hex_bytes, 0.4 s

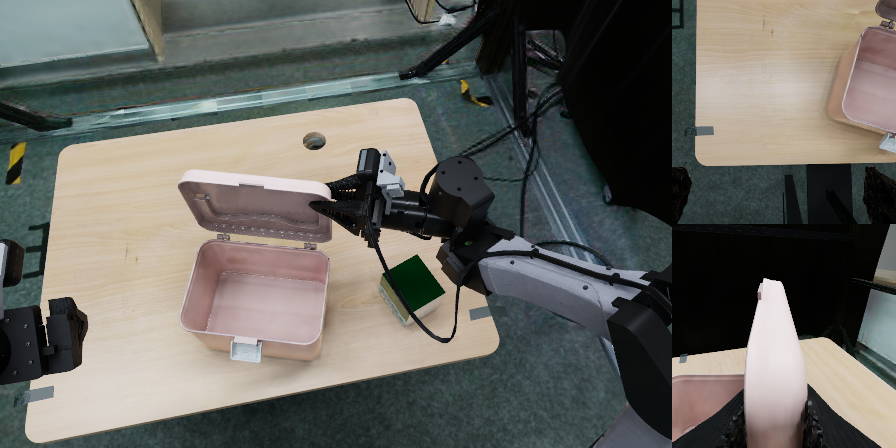R -22 555 346, -98 0 17, 17 -4 98, 24. L -321 491 140, -7 88 47, 99 -1 16, 94. Camera 810, 0 88 48, 100 0 0

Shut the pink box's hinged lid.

7EB62D7ED7FE7FF44FCAE800800800800800800000
